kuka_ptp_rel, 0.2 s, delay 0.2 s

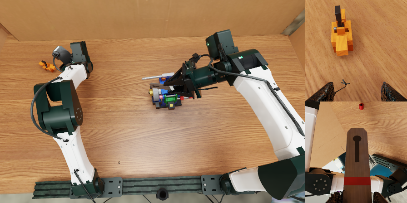R joints 15 95 89 -63 -60 50, 305 -23 290, -4 87 -48, -43 -45 -78, 22. L joints 7 135 93 -5 -45 -36, 538 442 74, 39 77 -51, 89 -46 -2, 37. Camera 62 39 785, 37 -2 -93, -3 -100 1

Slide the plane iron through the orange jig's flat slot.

R: GRIP(0.0)
L: PTP_REL {A1 0.19, A2 0.62, A3 0.78, A4 -0.73, A5 -0.51, A6 -0.63}
L: GRIP(38.2)
